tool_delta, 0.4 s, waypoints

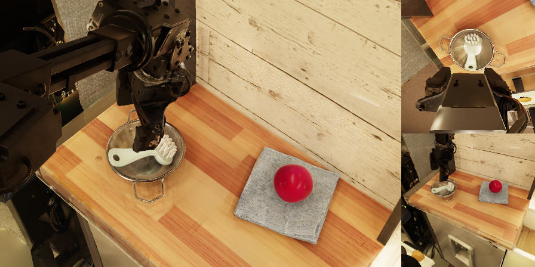R -74 509 401, -26 96 9, 35 18 -92, 55. Camera 610, 0 80 60, 100 0 0

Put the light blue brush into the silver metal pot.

done
